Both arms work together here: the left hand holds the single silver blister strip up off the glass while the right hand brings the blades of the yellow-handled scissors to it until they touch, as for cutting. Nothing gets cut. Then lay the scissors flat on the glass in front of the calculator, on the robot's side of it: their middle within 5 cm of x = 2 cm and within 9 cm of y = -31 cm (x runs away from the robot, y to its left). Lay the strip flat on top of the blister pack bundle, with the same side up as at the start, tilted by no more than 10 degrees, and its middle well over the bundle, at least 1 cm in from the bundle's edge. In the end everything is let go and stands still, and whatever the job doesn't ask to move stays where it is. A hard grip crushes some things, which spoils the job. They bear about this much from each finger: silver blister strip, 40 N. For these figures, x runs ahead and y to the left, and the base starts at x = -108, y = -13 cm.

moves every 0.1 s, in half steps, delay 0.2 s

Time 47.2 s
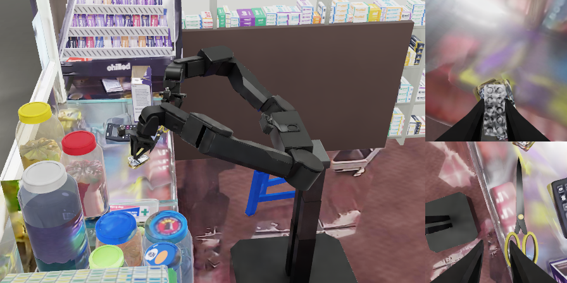C534 R458765688491590457402500521031e514730765 L426778635460590481458500591025e507732608

L505512511
R500504496 L503506508
R500504496 L503504508
R498504496 L503506510
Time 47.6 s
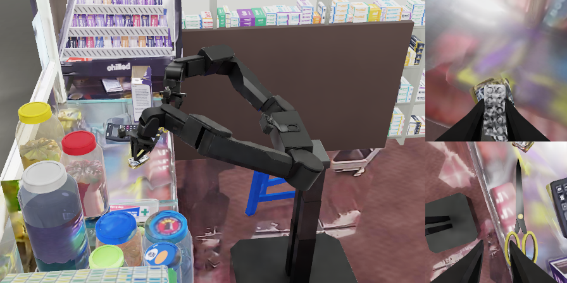C534 R458764688490590457402500522031e515729765 L426780636460590481458500591025e507733608

R500504498 L503506506
R500504500 L502504504
hold
hold
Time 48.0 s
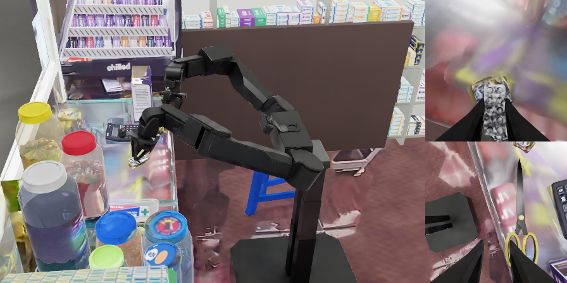C534 R458765687491590457402500521031e515729764 L426780637461590482459500591025e507733608

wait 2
L500500498500500500514
L500500498500500500513
L500500500500500500509
hold
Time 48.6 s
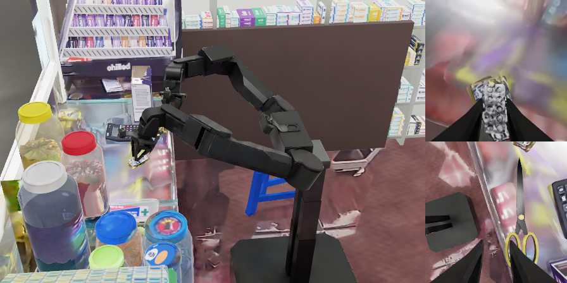C534 R458765688491590457402500521031e515729764 L426780637461590482459500591036e507733608

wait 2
L500492500
L500484500
L503464494
L505442488
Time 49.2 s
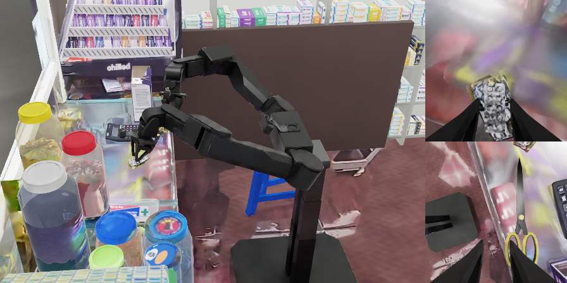C534 R458765688491590457402500521031e515729764 L426780637461591483459500591037e507732608

L521422470499498506500
L539424456
L545440454
L539454456
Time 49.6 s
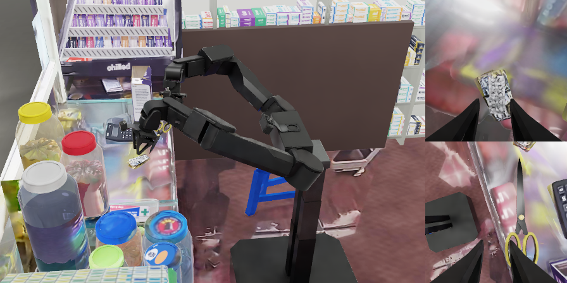C534 R458765688491590457402500521031e515729764 L430770636461591484460499592037e511727608

L529476477
L520486486
L511496489
L505498490
